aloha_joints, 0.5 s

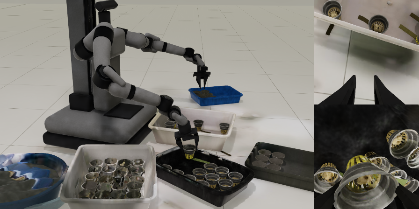R joints -36 46 -54 -89 -35 15 -54, 512 -222 138, 26 0 -97, 91 32 25, 55. L joints 12 80 15 -89 25 -7 -77, 394 462 223, 21 -54 -82, -93 -37 0, 22. Camera 890 -1644 893, -33 88 -34, 94 35 0
[0.216, 1.389, 0.259, -1.557, 0.429, -0.116, -1.344, 0.24, -0.628, 0.801, -0.935, -1.559, -0.613, 0.256, -0.939, 0.61]

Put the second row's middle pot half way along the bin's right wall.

[0.216, 1.389, 0.259, -1.557, 0.429, -0.116, -1.344, 0.25, -0.651, 0.826, -0.945, -1.590, -0.593, 0.277, -0.976, 0.16]
